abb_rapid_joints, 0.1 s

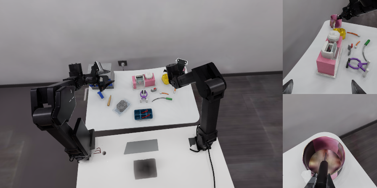R joints 17 117 54 21 38 29, 462 -279 88, 71 -42 -56, -50 -86 2, 11. L joints 1 100 55 -1 61 45, 389 152 206, 31 -88 -35, -94 -33 0, 67. Camera -115 12 931, 46 -3 -89, -10 -100 -2
T_ROB_R: MoveAbsJ [17.2,116.7,53.7,20.6,38.2,28.7], vmax, fine, tool0;
T_ROB_R: g_MoveTo 11.5;
T_ROB_L: MoveAbsJ [0.8,100.2,55.4,-1.2,61.5,45.1], vmax, fine, tool0;
T_ROB_L: g_MoveTo 66.7;

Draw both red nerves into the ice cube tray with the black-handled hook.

T_ROB_R: MoveAbsJ [17.2,116.7,53.6,20.8,37.6,28.3], vmax, fine, tool0;
T_ROB_R: g_MoveTo 0.0;
T_ROB_L: g_MoveTo 67.5;
